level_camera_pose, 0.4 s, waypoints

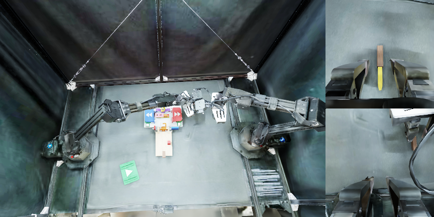R 254 884 383, 0 100 0, 0 0 100, 21. L 183 1001 491, 69 71 15, 22 0 -98, 35. Camera 1036, -2 90 43, 100 2 0
R563721346500600500500500600021 L546750373569571515522500402035

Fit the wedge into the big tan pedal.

L545756373568571515522500402036
